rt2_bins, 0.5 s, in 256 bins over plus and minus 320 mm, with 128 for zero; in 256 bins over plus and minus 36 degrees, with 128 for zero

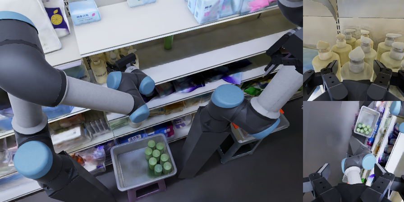R -196 -268 602, 10 -2 -99, 96 27 9, 85. L 415 -3 149, 91 29 -28, 30 -95 -1, 70. Camera -327 66 939, 49 -17 -85, -34 -94 0

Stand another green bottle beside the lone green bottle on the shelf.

0 128 128 128 128 128 128 0 121 126 128 128 128 128 46
